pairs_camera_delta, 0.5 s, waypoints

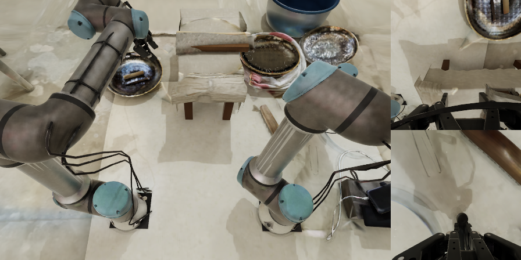R 564 -61 1112, 1 50 86, -86 -44 26, 16. L -162 -308 905, 51 42 75, -1 -87 50, 61. Camera 986, -1 -50 -87

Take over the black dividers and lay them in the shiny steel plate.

R: position x=+0 y=+0 z=+0 grip=-16 | L: position x=+5 y=+6 z=-11 rotation rx=-0.4 ry=+0.1 rz=+0.9 grip=-1
